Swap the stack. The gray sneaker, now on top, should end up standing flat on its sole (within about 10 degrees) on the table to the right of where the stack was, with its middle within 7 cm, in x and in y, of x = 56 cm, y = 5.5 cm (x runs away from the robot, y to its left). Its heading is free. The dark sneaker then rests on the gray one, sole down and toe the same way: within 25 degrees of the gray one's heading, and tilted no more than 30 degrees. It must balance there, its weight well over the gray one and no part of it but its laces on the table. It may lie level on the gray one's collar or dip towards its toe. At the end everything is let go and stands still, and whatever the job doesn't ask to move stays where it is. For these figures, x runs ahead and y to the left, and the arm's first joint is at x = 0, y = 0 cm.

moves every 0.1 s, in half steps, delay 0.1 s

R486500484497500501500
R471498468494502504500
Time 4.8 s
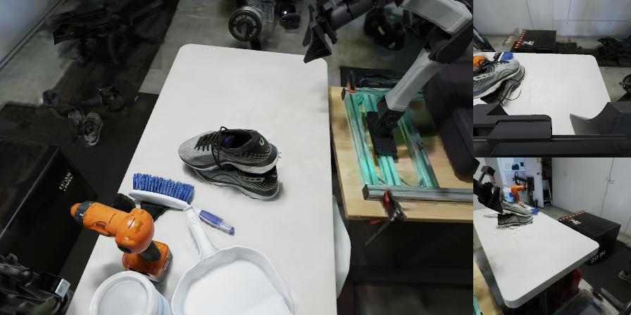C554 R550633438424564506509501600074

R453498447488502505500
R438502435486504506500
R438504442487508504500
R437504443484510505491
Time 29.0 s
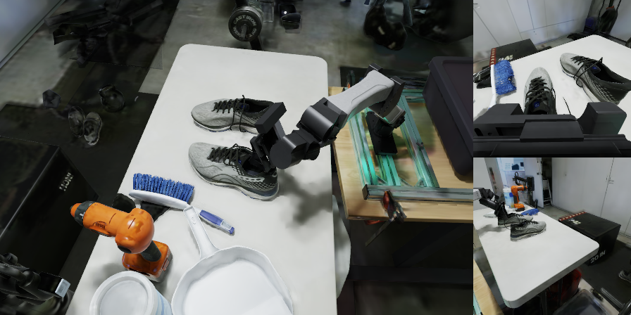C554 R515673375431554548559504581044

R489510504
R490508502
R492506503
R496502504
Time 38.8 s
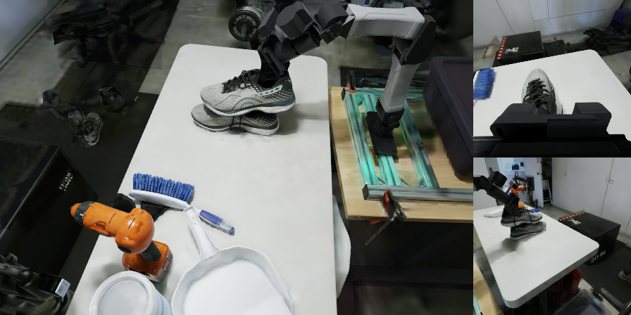C554 R520651431427565523534504594020

R498496499
hold
hold
hold
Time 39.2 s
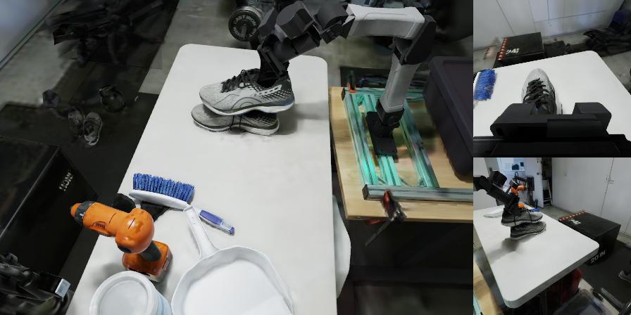C554 R519650431427564523534505594020

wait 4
R502498501500500500514
R502498501500500500510
R502498501500500500509
R510504503
R517510502500500491500
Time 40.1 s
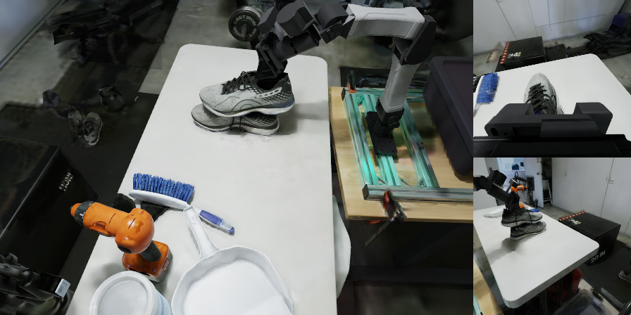C554 R517649431424561523534507594027

R517512502500500491500
R518512500500500491500
R515510501500500491500
R518486500501500494507
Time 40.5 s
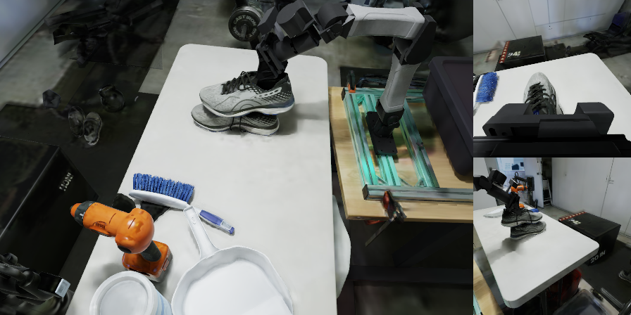C554 R518649431425562523534506594028

R518460500500500496507
R516430499
R516420499500500500500
R518430500503500495523
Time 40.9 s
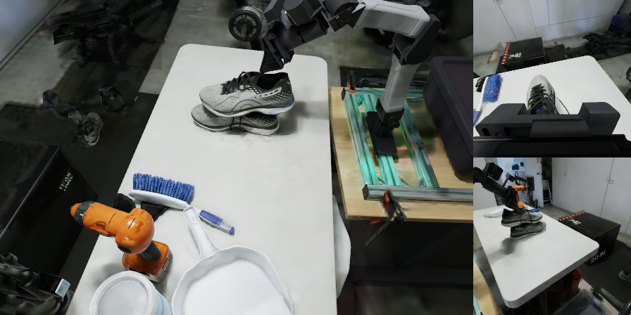C554 R521635431422558523534508594036

R521448499504500488523
R519476498505500482528
R517496497504498479513
R514526498505498478508
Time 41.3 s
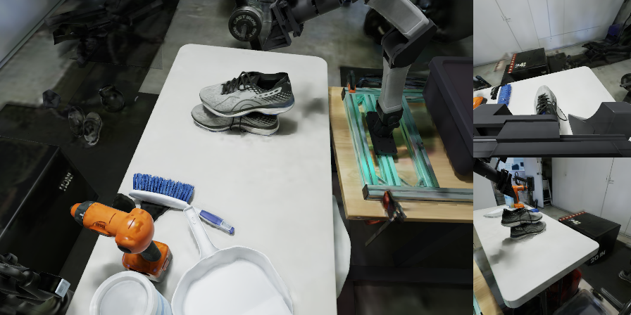C554 R523620431419554523534510594071

R510544498505498478500
R506554496505498478500
R499542497502498483500
R496526496503498490500
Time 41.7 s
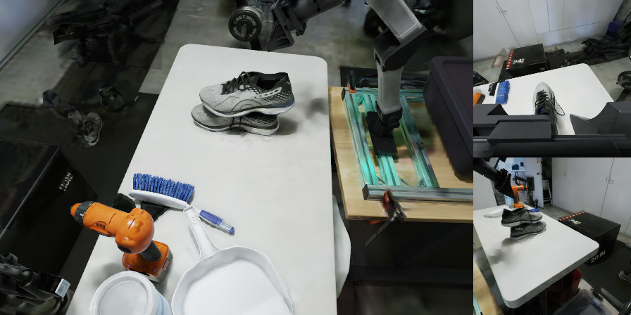C554 R525621431423559523534508594074

R491520496501498494500
R488520496
R488518496
R490516497
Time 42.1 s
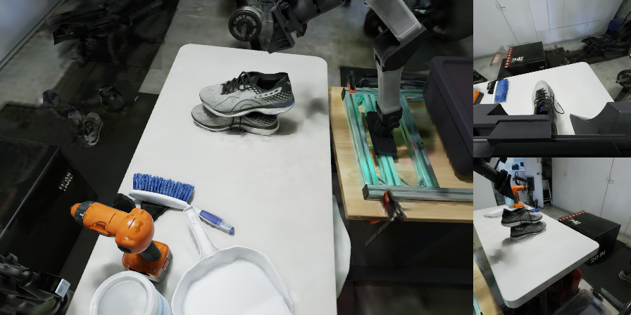C554 R526622431424561523534507594074

R490508497
R495502497
R496498498
R496494498
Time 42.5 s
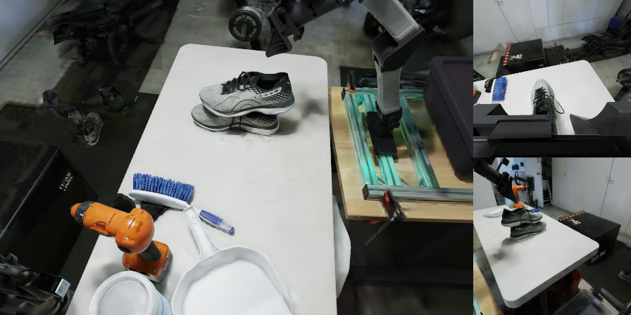C554 R525625431425562523534506594074

R498494499
R498494499
R498494499
R500494500
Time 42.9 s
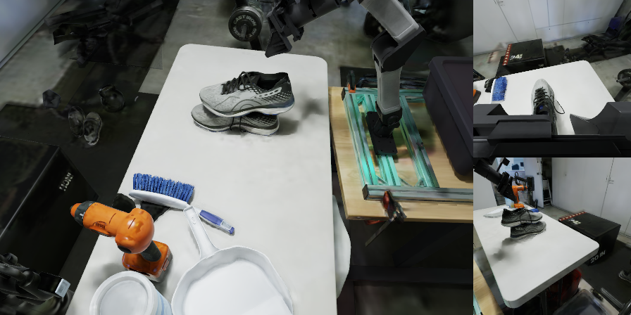C554 R524625431425562523534505594074

R503496499
R503496499
R503496499
R504494500
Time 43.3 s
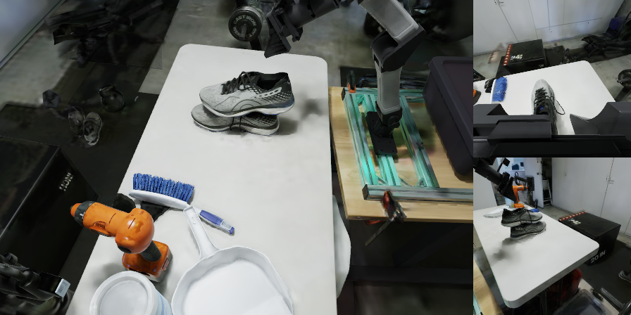C554 R524625431425562523534506594074

R504494500
R504494500
R504494500
R504494500
R504494500
R504494500
R504496502
R502496501
hold
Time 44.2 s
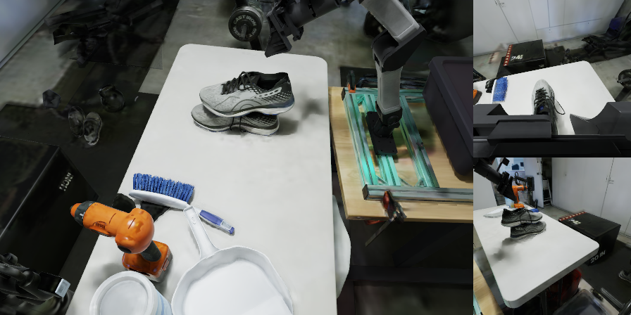C554 R524624431424561523533506594074

hold
hold
hold
hold
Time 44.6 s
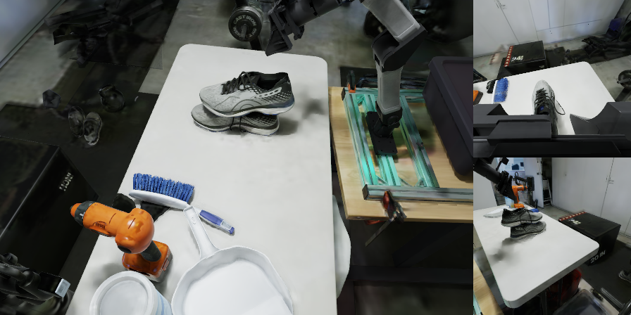C554 R524623431424561523533506594074

done
